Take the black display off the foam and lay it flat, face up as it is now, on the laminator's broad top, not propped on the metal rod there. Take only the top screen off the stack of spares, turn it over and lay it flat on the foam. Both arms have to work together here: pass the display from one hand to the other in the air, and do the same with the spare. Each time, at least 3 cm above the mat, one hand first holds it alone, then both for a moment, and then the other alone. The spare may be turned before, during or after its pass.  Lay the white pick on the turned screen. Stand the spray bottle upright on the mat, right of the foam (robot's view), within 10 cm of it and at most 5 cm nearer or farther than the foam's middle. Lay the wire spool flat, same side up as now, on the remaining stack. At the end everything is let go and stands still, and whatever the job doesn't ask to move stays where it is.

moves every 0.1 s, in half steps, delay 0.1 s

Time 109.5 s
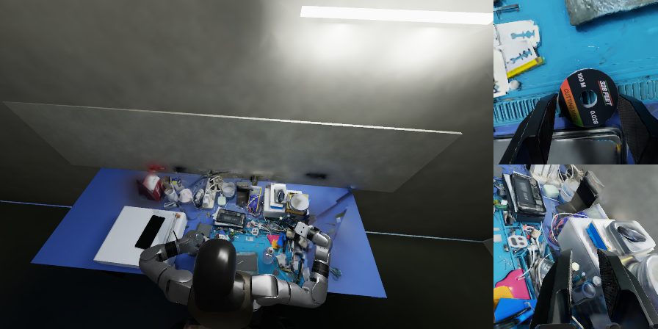C550 R552707340431530566549453573020e564698269 L461752317533594494477502403049e411697295

L477464534
L456474555
L445484567
L443498566
L446506561505500497490
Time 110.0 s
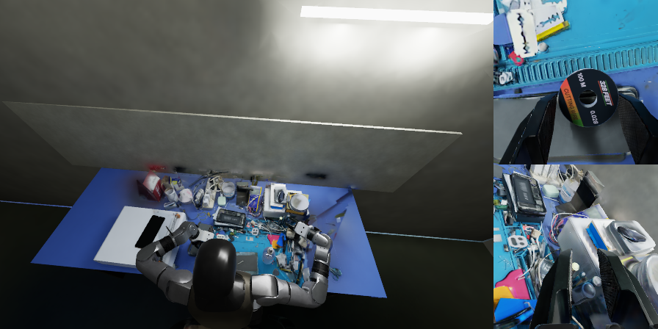C550 R552707340431530566549453573020e564698269 L453749326533594493477500403049e410694295

L465514541505500497490
L481516526
L495512513
L498506508
L501500504
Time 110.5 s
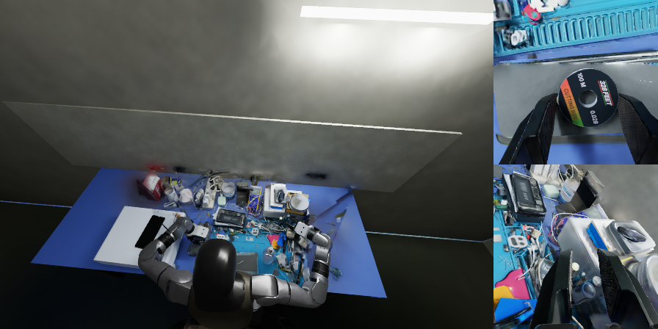C550 R552707340431530566549453573020e564698269 L447753332534594493478501403049e411695296

L503498505
L503498505502500499517
L503498505502500499517
L501498502502500499512
hold
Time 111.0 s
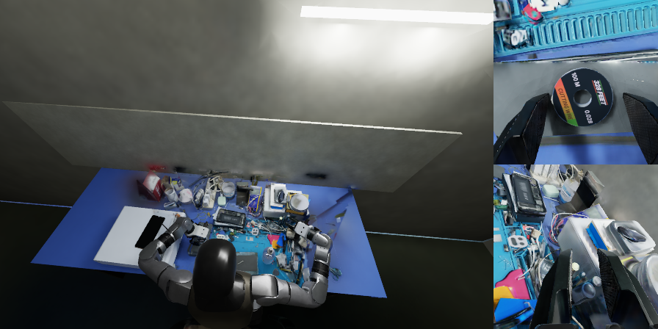C550 R552707340431530566549453573020e564698269 L447753332534594494477502403064e411696296

hold
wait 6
L501494502
L500490500
L500480500
L500470502
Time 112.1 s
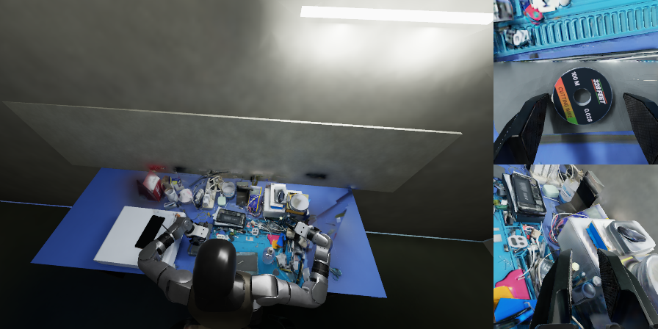C550 R552707340431530566549453573020e564698269 L446752332534594495477503403065e411694295

L503450505
L504436509
L503428513
L503430513
L502442511
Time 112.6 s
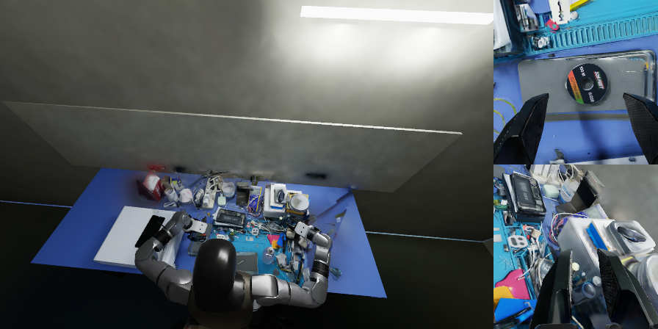C550 R552707340431530566549453573020e564698269 L446739335533594496477504403065e410690296

L502454509
L501474506
L501488504
L501496502
L501496502
